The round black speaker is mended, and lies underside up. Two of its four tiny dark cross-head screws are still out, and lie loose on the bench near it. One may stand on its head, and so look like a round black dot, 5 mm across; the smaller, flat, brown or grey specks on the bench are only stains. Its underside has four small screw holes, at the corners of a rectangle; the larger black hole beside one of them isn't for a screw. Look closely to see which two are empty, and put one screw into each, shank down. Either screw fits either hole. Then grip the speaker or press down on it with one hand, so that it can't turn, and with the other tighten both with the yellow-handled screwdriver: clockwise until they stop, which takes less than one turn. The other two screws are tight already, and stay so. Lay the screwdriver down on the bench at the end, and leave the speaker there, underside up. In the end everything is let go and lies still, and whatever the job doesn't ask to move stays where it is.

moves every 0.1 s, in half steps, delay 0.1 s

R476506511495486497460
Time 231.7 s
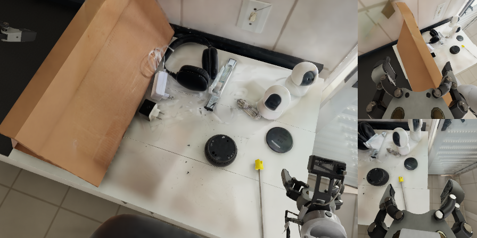C567 R577685296522558578596498474121e579698186 L420617362559557557570498429121e356628266

R451510521490472494460
R427518532484456491460e540462532
R413524540481446488460e545452547
R415524541480444484460
R410524545481444488460
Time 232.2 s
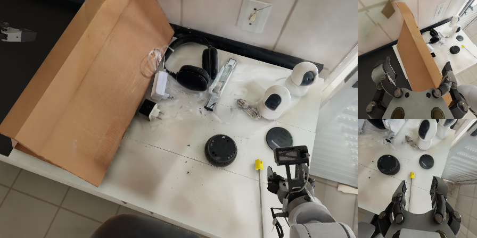C567 R560691303499567574599490510057e584692194 L420617362559557557570498429121e356628266

R404522548481444490466e510464590
R402524546481442488479e507454595
R410522547480442486491
R406522547481442488500
R400520549481444488500e467450610
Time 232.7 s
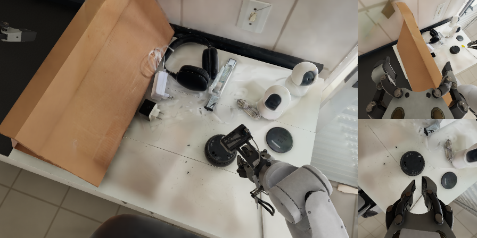C567 R538698312475580554581487557015e585685214 L420617362559557557570498429121e356628266

R397522545481444488500e461438611
R406522545480442486500
R404524546481442488500
R416542539484454491500
R433562531488464490500e430456565
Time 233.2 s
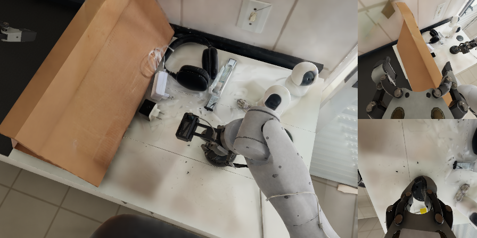C567 R511707323463591519536495593015e570672242 L420617362559557557570498429121e356628266

R459564517490478494500e459468536
R484554510495490495500
R497536505
R498522498
R500512498e511476504
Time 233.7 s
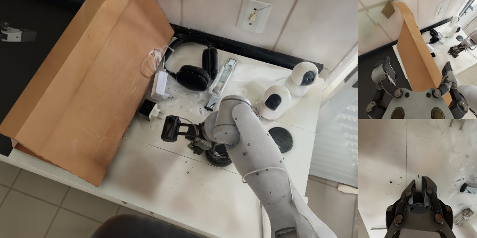C567 R503719327464593509522499598015e561668250 L420617362559557557570498429121e356628266

R500510498e515468505
R513504503
R509500502
hold
hold
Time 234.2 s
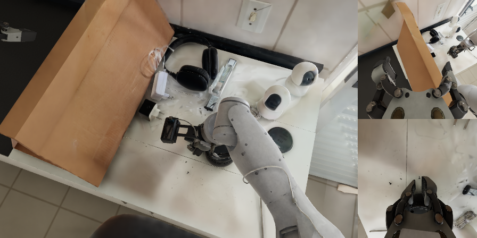C567 R503721326464593509522500598015e562664251 L420617362559557557570498429121e356628266

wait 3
R500504502
R498510502
R498514502
R496514501e501482504
R498512500e505478505
R507508503
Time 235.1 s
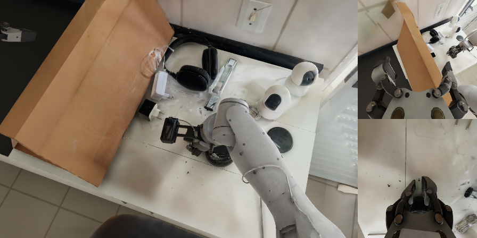C567 R502723327463592508522500598015e562664251 L420617362559557557570498429121e356628266

R504508501
R502506500
R502504500
R500504498
R500504498
R500504498e502492502
R500504498e502492502
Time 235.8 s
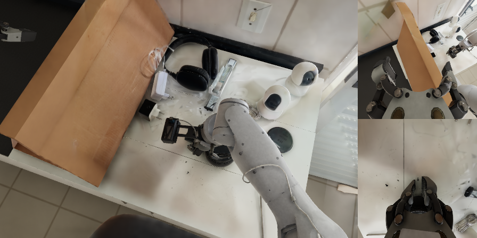C567 R503724327464593509522499598015e562662251 L420617362559557557570498429121e356628266

hold
hold
hold
R500502500500500500495
R500502500500500500495
R500502500500500500495
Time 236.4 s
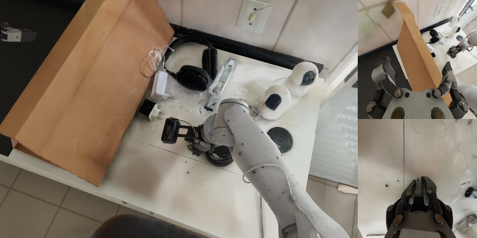C567 R503724327464593509522499598011e563661252 L420617362559557557570498429121e356628266

R500500500500500500495
R500500498500500500495
R500500500500500500495
hold
hold
R500500500500500500507
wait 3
R502468500500500498500
R504436499
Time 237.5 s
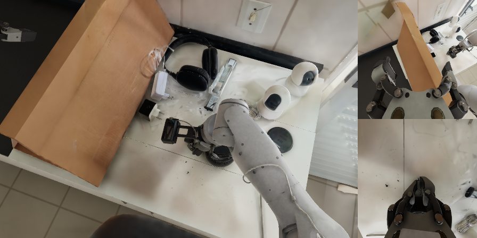C567 R503724327464593508522500598005e563660252 L420617362559557557570498429121e356628266

R508396500502494489500
R518378498502490483500
R533414491505482466500e494408511
R548464483504476452500e486416509
R558490477500474443500
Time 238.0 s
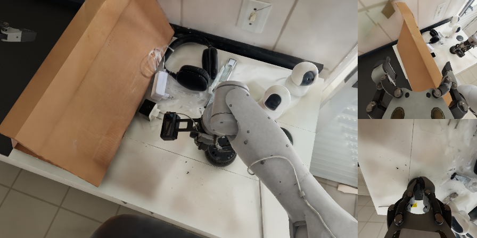C567 R510706323482598505513498599005e563645254 L420617362559557557570498429121e356628266

R554490476500474445500
R544494478500476453500
R543498480500478455500e470436503
R533510484500482465500e472454502
R522518489500486473500
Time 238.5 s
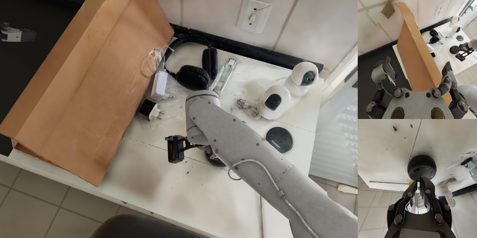C567 R523707317525597504491498600005e557632255 L420617362559557557570498429121e356628266

R511516495499494488500
R498512498
R496510499e484474500
R494508499e479464498
R501494504
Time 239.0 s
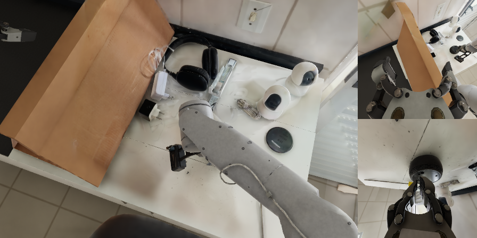C567 R525712316532595504487500599005e554629256 L420617362559557557570498429121e356628266

R498494502
R497496503
R494496501
R494496501
R496496501
R496498501
hold
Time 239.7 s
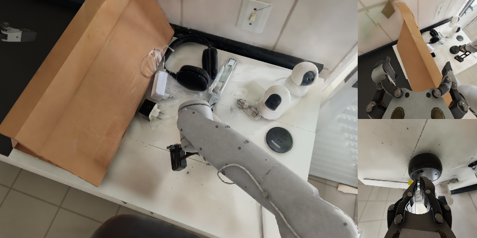C567 R525711316533594505487499599005e552626255 L420617362559557557570498429121e356628266

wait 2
R496504499500500500508
R492508500
R492512500
R496512499e475476499
R498510498e473470498
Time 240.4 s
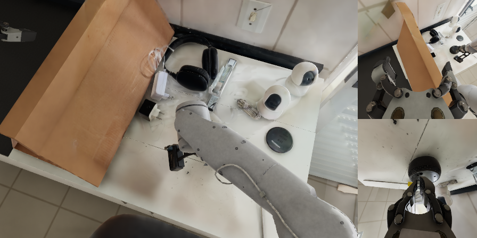C567 R523712316532595505487499599005e551626256 L420617362559557557570498429121e356628266

R507500503
R504500501
R504500501
R504500501
R504502499
R504502499
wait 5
R500500500500500500514
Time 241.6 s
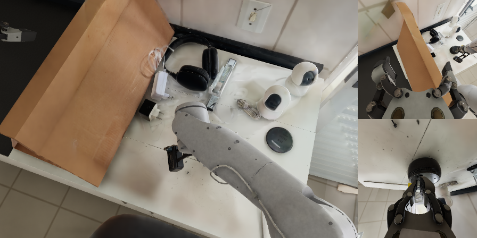C567 R523713316532594505487499599006e548623256 L420617362559557557570498429121e356628266

R500500500500500500508
hold
hold
hold
hold
